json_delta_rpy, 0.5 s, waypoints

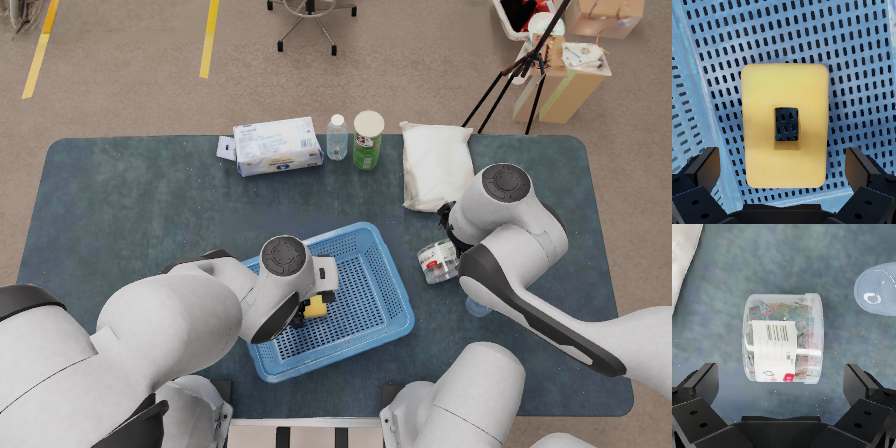R 338 -296 153, 0 0 -100, -94 -34 0, 85. L 239 30 74, 0 0 -100, -99 -15 0, 85. Camera 34 -44 1120, 34 -1 -94, 2 -100 2

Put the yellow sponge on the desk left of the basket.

{"right": {"position": {"x": -0.3, "y": 0.1, "z": 0.2}}, "left": {"position": {"x": -1.7, "y": -7.7, "z": -52.4}, "rotation": {"roll": 0.0, "pitch": -0.1, "yaw": 0.6}}}
